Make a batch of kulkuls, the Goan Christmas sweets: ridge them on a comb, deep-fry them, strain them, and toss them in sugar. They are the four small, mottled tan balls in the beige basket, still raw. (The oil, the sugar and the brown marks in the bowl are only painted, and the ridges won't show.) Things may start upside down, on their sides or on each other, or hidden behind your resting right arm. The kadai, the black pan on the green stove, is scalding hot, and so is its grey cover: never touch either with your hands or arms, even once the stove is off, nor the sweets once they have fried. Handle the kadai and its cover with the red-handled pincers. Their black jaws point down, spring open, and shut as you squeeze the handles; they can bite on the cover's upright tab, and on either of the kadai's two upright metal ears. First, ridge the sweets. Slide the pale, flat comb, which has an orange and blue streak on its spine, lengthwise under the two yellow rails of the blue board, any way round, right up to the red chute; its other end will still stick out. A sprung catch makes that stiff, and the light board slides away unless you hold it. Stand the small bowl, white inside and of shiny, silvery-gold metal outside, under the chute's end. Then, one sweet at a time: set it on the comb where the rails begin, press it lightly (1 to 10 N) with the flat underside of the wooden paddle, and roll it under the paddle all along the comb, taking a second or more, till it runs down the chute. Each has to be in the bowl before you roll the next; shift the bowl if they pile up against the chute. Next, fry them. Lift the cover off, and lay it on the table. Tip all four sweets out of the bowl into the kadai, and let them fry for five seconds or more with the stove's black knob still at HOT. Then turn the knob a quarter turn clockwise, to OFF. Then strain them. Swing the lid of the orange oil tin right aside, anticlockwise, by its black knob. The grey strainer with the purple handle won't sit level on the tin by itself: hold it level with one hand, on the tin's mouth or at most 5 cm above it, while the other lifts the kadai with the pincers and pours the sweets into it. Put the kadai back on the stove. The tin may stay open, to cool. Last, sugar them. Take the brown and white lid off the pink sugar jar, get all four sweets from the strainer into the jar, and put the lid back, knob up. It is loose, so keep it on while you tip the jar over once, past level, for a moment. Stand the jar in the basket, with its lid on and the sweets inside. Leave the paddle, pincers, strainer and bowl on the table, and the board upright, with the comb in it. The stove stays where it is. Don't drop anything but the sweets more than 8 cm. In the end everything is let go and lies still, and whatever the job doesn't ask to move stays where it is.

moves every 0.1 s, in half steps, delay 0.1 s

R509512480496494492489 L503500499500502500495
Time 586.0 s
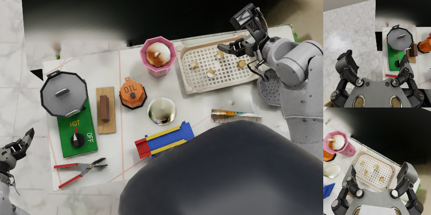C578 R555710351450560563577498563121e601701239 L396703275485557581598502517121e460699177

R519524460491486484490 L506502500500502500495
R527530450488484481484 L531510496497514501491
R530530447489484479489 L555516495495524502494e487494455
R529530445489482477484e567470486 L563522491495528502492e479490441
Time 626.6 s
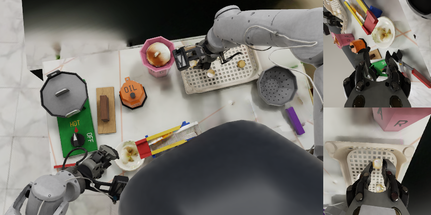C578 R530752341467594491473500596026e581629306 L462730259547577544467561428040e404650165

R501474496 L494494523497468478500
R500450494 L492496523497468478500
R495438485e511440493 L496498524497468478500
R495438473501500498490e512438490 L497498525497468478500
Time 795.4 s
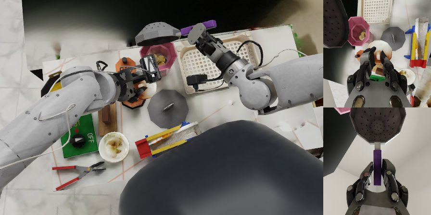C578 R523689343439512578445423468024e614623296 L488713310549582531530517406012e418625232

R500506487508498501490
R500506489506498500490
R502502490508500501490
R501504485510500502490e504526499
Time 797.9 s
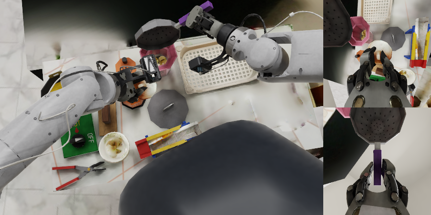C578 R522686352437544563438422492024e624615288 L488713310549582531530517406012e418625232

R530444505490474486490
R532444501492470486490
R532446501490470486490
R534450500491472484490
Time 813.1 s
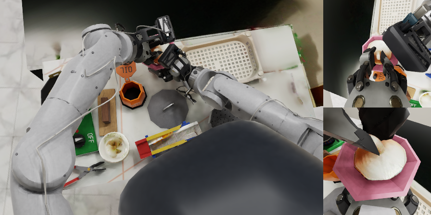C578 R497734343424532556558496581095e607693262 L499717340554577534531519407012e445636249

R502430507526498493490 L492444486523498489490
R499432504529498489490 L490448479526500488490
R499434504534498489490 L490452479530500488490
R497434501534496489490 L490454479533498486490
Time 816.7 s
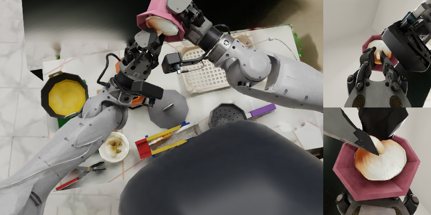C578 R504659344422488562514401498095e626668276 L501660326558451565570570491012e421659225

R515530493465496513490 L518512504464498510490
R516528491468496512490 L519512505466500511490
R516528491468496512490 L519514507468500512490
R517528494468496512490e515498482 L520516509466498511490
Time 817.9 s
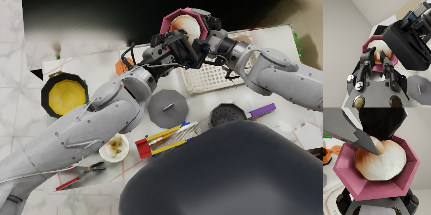C578 R516685344419516557535435568095e635663268 L516672331559525577555557439012e420642231

R521524501468500512490 L523524519466498511490
R520522503468500512490 L522522521468498512490
R520524503468498512490 L522526521465498513490
R520524503470498512490 L522526521465498513490
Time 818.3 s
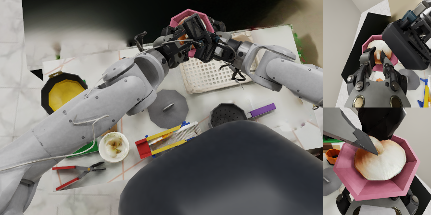C578 R520693343417524551538458582095e637661267 L521678334556548568552544426012e427637239

R521524506470500512490 L524526522466498511490
R519520505471500511490 L520524520471498511490
R517514506476500508490 L517520519476498508490
R512510507483500506490 L513516516481498506490e549504522
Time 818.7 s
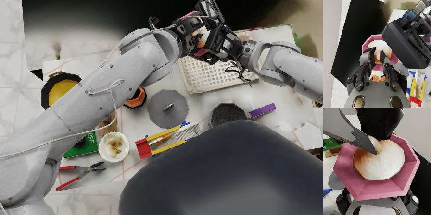C578 R524700343415529544540481590095e637660266 L526683337551567554549529418012e439634246

R508502507492500505490 L507510511488498504490
R505500504492500504490 L508508507490500503490
R506502502490500505490 L508510507490500503490
R505502504492500505490e498510495 L508508507490498503490
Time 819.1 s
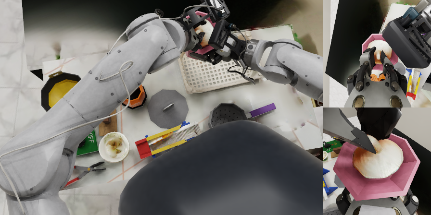C578 R526702343414531541540491591095e637660266 L528686339548574548549523416012e446634250

R505500504492500505490e498510495 L506508507490500503490
R503500503492500505490 L506508507490500503490
R505500504492500504490 L508508507490498503490
R503498503495500502490 L504504506493500502490
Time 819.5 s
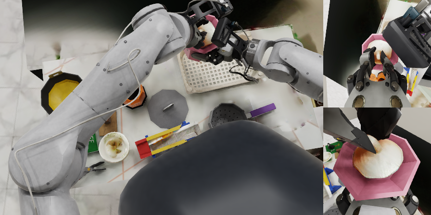C578 R527705343413532538540498592095e637662266 L529688340546578542549518415012e452633251

R501492504
R499490504
R499490504
R499490504
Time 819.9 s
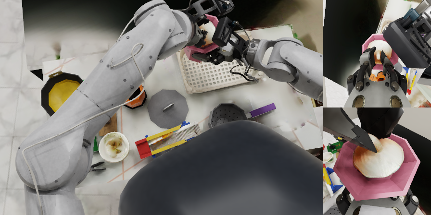C578 R528705343413532538540500592095e637662266 L529688341546579541549516414012e454633252

R499490504
R499492504
R499494504
R499496502
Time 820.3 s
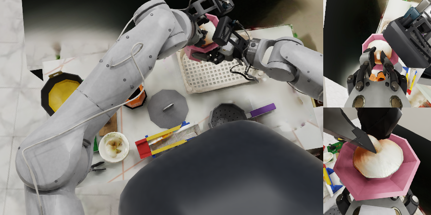C578 R527705343413532538540500592095e637662266 L529688341546579541549516414012e454633252

R499496502
R499496502
R500496500
R499496502
R497496501
R497496501
R500496500
R500496500
R498496499
R497496501 L500500500500500500524
R497496501 L500500500500500500524
L500500500500500500518
hold
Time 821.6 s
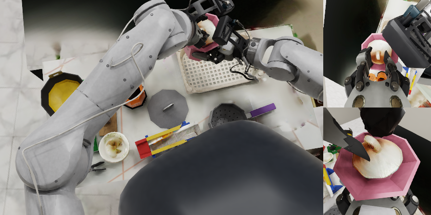C578 R527704343413532538540500592095e637662266 L529688341546579541549516414032e454633252

hold
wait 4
L496478494
L491456490
L482438491
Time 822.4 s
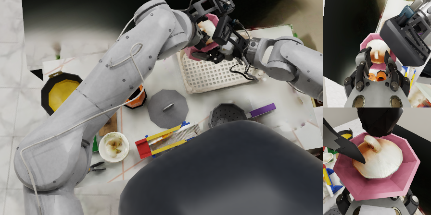C578 R527704343413532538540499592095e637662266 L529686339546579540548515414034e453632252

L475438487
R517518500 L467450475
R532538499 L459462468
R548558498 L454476462
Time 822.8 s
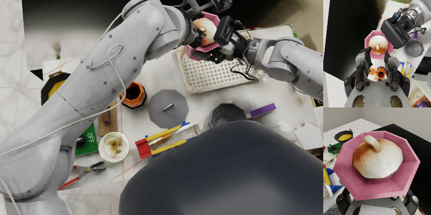C578 R529705344413530538540499592095e637662265 L524676335546579540548516414034e445628249

R548562496 L455480460e440512472
R548564496 L457484461e445514471
R548562496 L462486463
R548560496 L476492478
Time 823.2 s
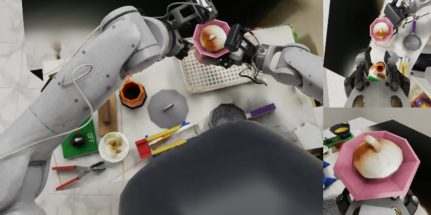C578 R538716344413531538540499592094e638662264 L516672327546579540548516414034e435629245

R548560496 L491496495
R544562495
R542562496
R527560495
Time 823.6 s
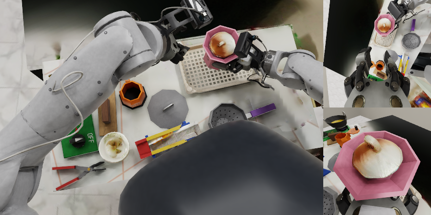C578 R547727343413531538539499592094e637665262 L514672325546579540548516414034e432629243

R516558497
R505552498
R500552500
R498530499497500501525e481530493
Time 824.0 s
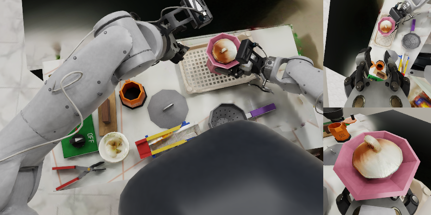C578 R550738343413532538540499592094e634670261 L514672325546579541549516414034e431629243

R499510497497500501525
R502502501500502500521
R502510494499500497505
R502510494
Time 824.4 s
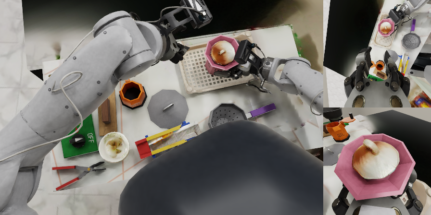C578 R549739344413530538540499592118e632673260 L514672325546579541549516414034e431629243

R504510495
R504510495
R504508495
R503508492
R523494485
R544480480
R558474476
R559472473
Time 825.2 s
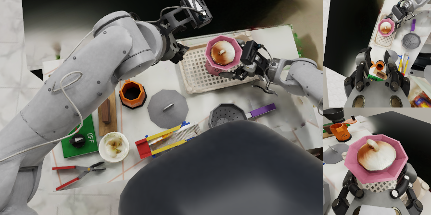C578 R554735341413530538540500592118e636668260 L514672325546579541549516414034e431629243

R557470472499496497500
R555468473
R535484481
R523484483498498495500
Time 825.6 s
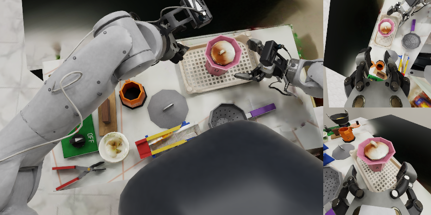C578 R564727338412529538539499592118e642654261 L514672325546579541549516414034e431629243

R523474485
R523476485498498495500
R516490485496496494500
R512494485498496495500
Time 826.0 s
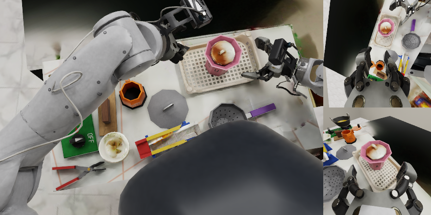C578 R568721336412529538540500592118e643641267 L514672325546579541549516414034e431629243

R512492490
R510494489
R510496491
R509498493
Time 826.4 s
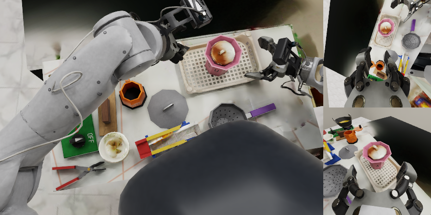C578 R569718335412530537539499592118e640632272 L514672325546579541549516414034e431629243

R508496495
R508494496
R508494496
R506498496
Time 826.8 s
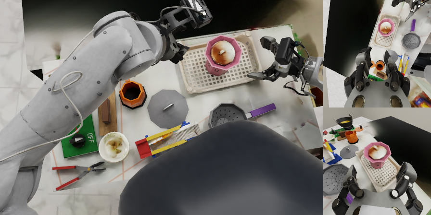C578 R570716334412530537539500592118e639628274 L514672325546579541549516414034e431629243

R503502497
R503504497
R504504499
R504506499
R503504499
R503504497
R503506497
R503506499
R503504499
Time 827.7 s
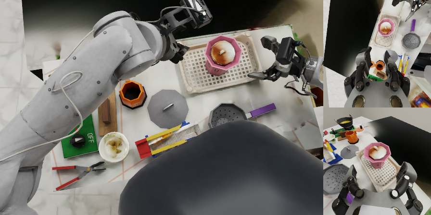C578 R570716334412530537539499592118e638627275 L514672325546579541549516414034e431629243

R505504498
R505504498
R503506497
R503504499
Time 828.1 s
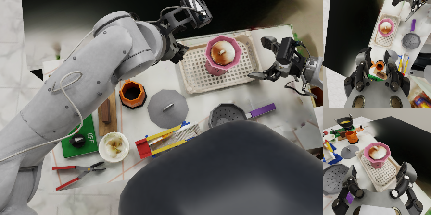C578 R570716334412530537539499592118e638627275 L514672325546579541549516414034e431629243

R503504499
R503504499
R503504499
R503504499
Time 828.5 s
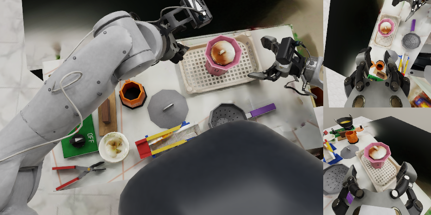C578 R570716334412530537539499592118e638627275 L514672325546579541549516414034e431629243

R503504499
R503504499
hold
hold
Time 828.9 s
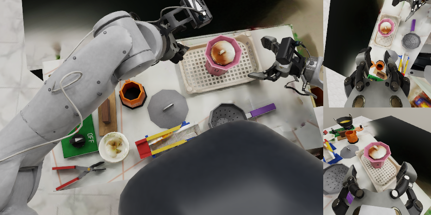C578 R571716334412531537539499592118e638627275 L514672325546579541549516414034e431629243

hold
hold
hold
hold
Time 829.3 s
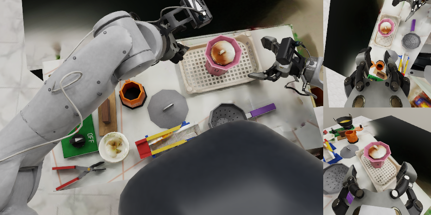C578 R571716334412531537539499592118e638627275 L514672325546579541549516414034e431629243

done
